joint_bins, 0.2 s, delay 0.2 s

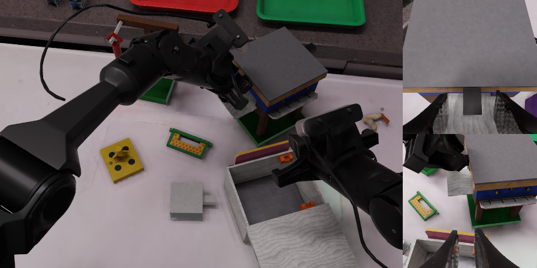R joints 30 74 -46 -2 11 3, 327 -99 222, 71 42 -56, 51 -86 0, 14. L joints -25 117 -98 -36 38 49, 465 -2 179, 43 -56 -71, -80 -60 0, 41. Camera 2 15 752, 51 6 -86, 11 -99 0

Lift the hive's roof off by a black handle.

128 128 128 128 128 127 35 128 128 128 129 128 126 102
